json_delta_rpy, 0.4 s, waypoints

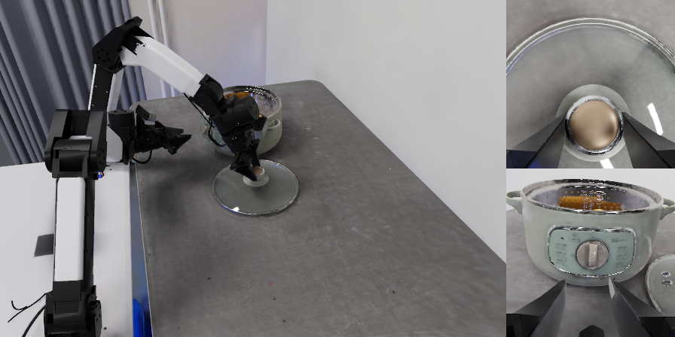R 250 240 100, 89 40 -22, 41 -91 0, 35. L 416 76 56, 41 -23 -88, -48 -88 1, 45. Camera 199 -708 692, 21 77 -61, 97 -26 0

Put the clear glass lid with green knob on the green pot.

{"right": {"position": {"x": 0.0, "y": 0.0, "z": 0.3}}, "left": {"position": {"x": 7.7, "y": -5.5, "z": 21.8}, "rotation": {"roll": -1.4, "pitch": -2.7, "yaw": 0.4}, "grip": 0.00}}
